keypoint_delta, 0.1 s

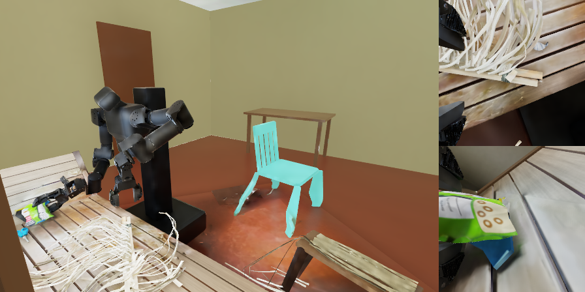R -1060 737 1179, -79 41 -46, 12 84 54, 67. L -450 586 992, -14 97 21, 84 0 55, 69. Camera 790, 0 28 96, 100 0 0

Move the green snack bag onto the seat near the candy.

R501500501501507504499493495 L500500500504500503496500498
